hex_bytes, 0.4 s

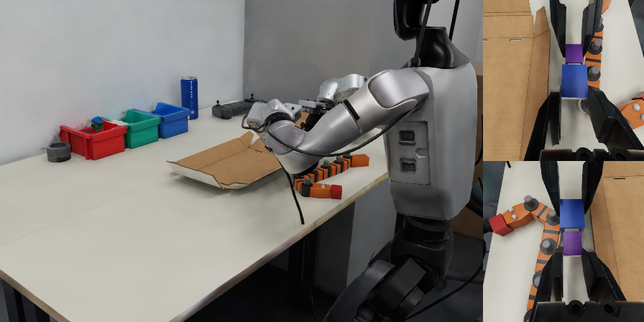R 160 410 1169, -44 71 -55, -77 2 63, 20. L 122 406 1124, 47 67 57, 77 0 -64, 26. Camera 478, 0 35 94, 100 0 0

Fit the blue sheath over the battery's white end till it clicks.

85280B85183D80D7CCFFF8547F385C7BD80881FFFF
